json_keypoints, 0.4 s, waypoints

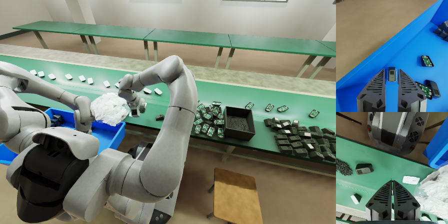R 516 108 60, 43 5 -90, -36 93 -12, 3. L 93 345 -31, -37 27 -89, 59 81 0, 46. Camera -82 -273 751, 67 21 -71, 30 -95 1
{"right": {"points": [464.1, 101.7, 168.5, 519.8, 97.1, 61.7, 511.6, 118.4, 59.0]}, "left": {"points": [137.1, 312.8, 76.2, 112.2, 371.2, -30.8, 73.8, 318.1, -30.8]}}

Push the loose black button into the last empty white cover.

{"right": {"points": [443.6, 95.5, 172.7, 513.0, 95.7, 74.3, 501.7, 111.8, 68.5]}, "left": {"points": [137.1, 312.9, 76.2, 112.3, 371.2, -30.8, 73.9, 318.1, -30.8]}}
